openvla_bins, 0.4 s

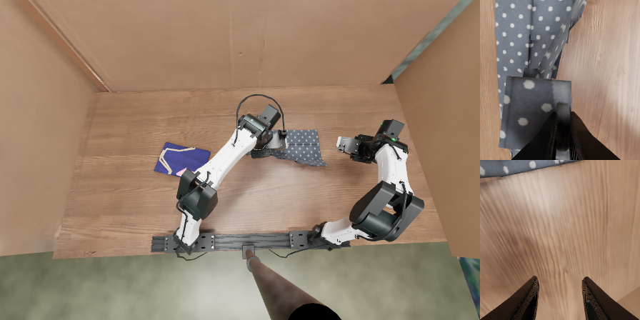R 476 -47 870, 8 -7 99, 19 -98 -8, 39. L 88 -40 828, 24 22 95, 9 96 -25, 12. Camera 930, -1 -33 -94

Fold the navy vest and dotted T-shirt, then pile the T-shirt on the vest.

128 128 128 128 128 128 111 126 108 141 138 127 129 0
